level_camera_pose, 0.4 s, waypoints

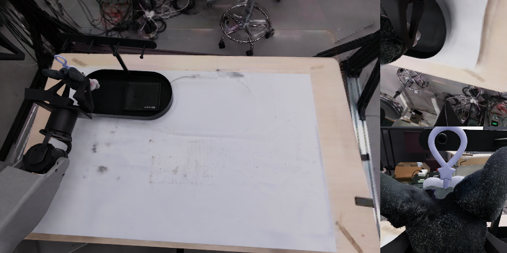R -316 444 284, 14 0 99, 99 0 -14, 53. L -423 373 315, 38 90 20, -93 37 8, 0. Camera 555, -3 94 33, 100 3 0
R421611321514500599599500486053 L394593329538590520407537508000

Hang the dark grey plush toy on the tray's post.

R421610322513500599599500487048
